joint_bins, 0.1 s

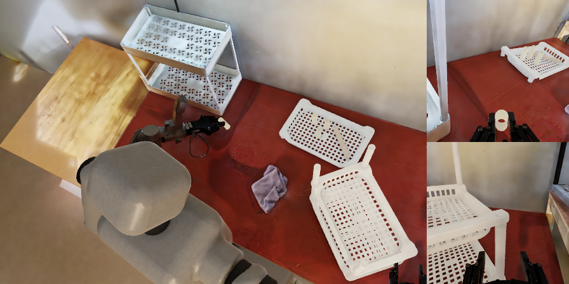R joints -54 44 36 -77 62 -31 60, 282 -518 125, 91 40 -9, 41 -91 0, 52. L joints 24 15 -13 -110 -18 22 -41, 417 212 84, 77 -57 -29, -51 -82 27, 19. Camera 0 -347 1240, 25 41 -88, 57 -80 -20

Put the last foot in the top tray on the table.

128 128 128 128 128 128 128 189 109 128 147 137 125 133 139 51
